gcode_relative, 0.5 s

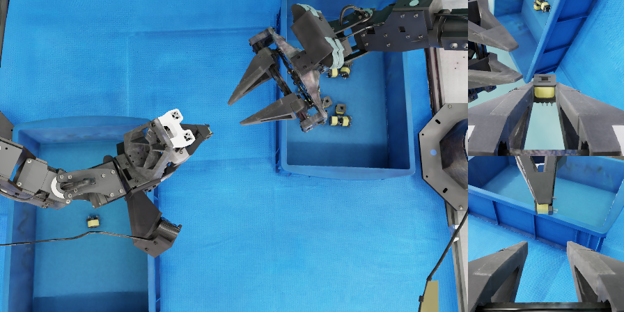R 32 -26 208, -48 83 -27, 87 50 0, 30. L -8 36 206, 44 -73 -52, -24 46 -85, 14. Camera -163 9 802, 21 -4 -98, 0 -100 4

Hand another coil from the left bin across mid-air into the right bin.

T1 G91 G1 X-0.6 Y1.0 Z2.1 A0.4 B-0.4 C-0.3 S31.1
T2 G91 G1 X3.7 Y-1.2 Z2.4 A-0.1 B0.1 C0.0 S0.0
